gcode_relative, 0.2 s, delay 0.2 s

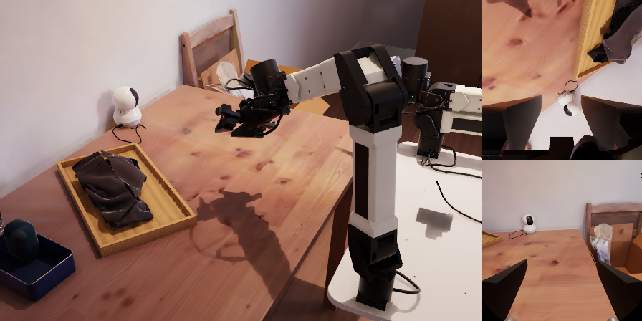R 245 -304 164, 100 -2 -6, -2 -100 -4, 88. L 426 83 151, 76 -10 -64, 49 74 46, 47. Camera -82 1022 717, 38 -77 -52, -89 -45 1

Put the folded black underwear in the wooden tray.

T2 G91 G1 X-0.2 Y-0.1 Z0.1 A0.0 B0.0 C0.0 S47.2
